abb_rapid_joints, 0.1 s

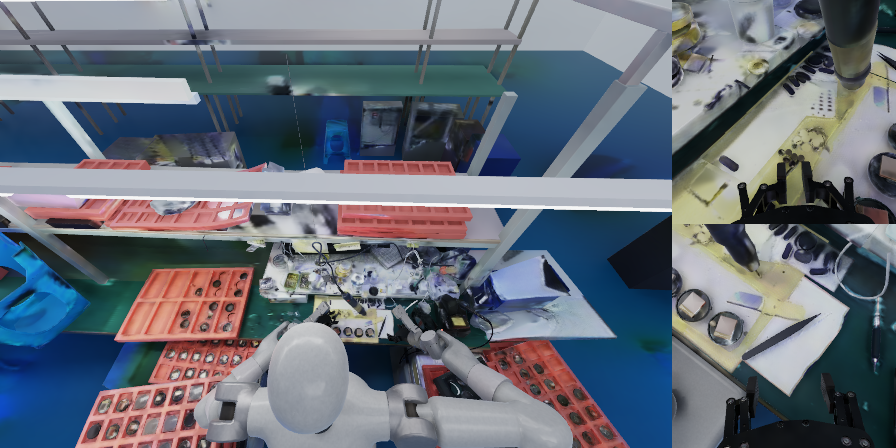R joints -19 90 -23 -117 65 17 5, 335 -289 73, 44 37 -82, 63 -78 -1, 59. L joints -8 29 45 -94 -22 18 -10, 419 -8 34, 55 -67 -50, -77 -64 0, 15. Camera -56 -49 1276, 65 3 -76, 3 -100 -1
T_ROB_R: MoveAbsJ [-19.2,90.3,-22.6,-116.7,64.6,17.5,4.8], vmax, fine, tool0;
T_ROB_R: g_MoveTo 59.1;
T_ROB_L: MoveAbsJ [-8.5,29.4,45.3,-93.8,-21.9,18.5,-9.9], vmax, fine, tool0;
T_ROB_L: g_MoveTo 14.8;

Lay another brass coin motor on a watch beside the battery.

T_ROB_R: g_MoveTo 60.0;
T_ROB_L: MoveAbsJ [-9.4,28.0,45.8,-91.6,-21.5,18.0,-10.0], vmax, fine, tool0;
T_ROB_L: g_MoveTo 14.9;
